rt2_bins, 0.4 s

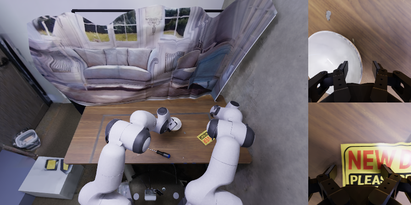R 599 -584 10, -2 3 -100, -55 83 3, 85. L 572 -112 60, 19 -22 -96, -62 73 -29, 47. Camera -112 29 1153, 67 -1 -74, -2 -100 0

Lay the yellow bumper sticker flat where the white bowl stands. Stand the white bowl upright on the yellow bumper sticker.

0 127 129 128 128 127 128 120 127 129 128 128 128 128 233
